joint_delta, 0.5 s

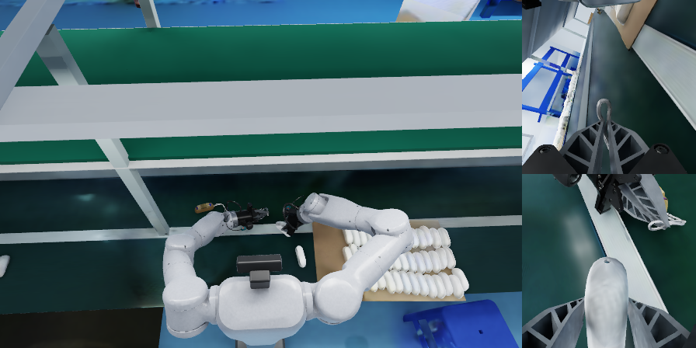R joints 3 -38 -38 -98 70 24 22, 393 -119 112, 10 47 -88, 92 -38 -10, 30. L joints 39 -71 11 -40 20 -44 27, 491 -48 64, 29 -93 -20, -42 6 -90, 3. Camera -173 9 1390, 55 -3 -83, -4 -100 0

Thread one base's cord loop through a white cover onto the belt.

R476522483562348266537487 L500500500500500500500497
